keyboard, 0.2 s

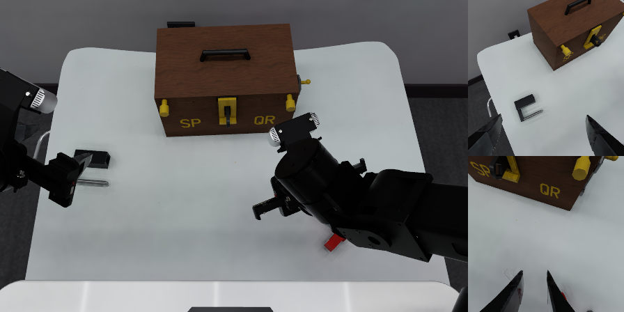R 92 581 237, -21 80 56, 93 -2 38, 23. L -231 470 238, 34 71 62, 88 0 -48, 87. Camera 691, 0 90 43, 100 0 0

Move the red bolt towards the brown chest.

R> d21 f7 s14 k4 q4 l1
